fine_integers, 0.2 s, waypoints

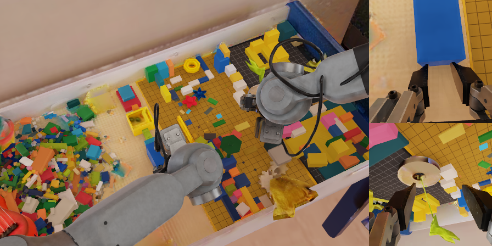R 550 -226 103, 53 -25 -81, 49 87 6, 57. L 523 33 17, 47 1 -88, 1 -100 0, 25. Camera 65 198 952, 50 -23 -83, -42 -91 0
54954,-22631,10262,6693,24358,-1372,5712,52280,3267,1670,-30418,-161,-7605,2465

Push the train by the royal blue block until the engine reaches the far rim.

54936,-22618,10258,6687,24364,-1365,5774,53769,3246,1765,-30450,-194,-7595,2362
